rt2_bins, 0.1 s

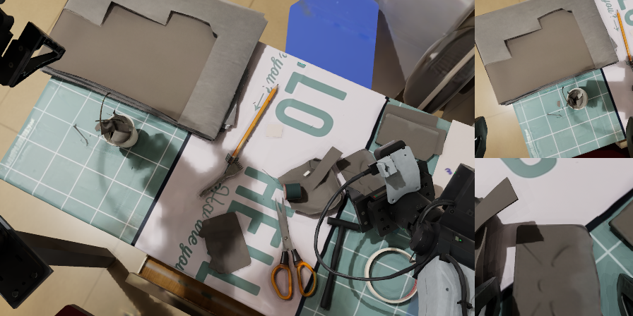R 502 -71 22, 21 65 -73, 95 -31 -1, 84. L 275 348 317, 48 -1 -87, -1 -100 1, 98. Camera 239 -16 826, 17 16 -97, 69 -73 0

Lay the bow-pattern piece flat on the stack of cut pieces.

0 128 128 127 128 128 128 37 128 128 128 128 128 128 0
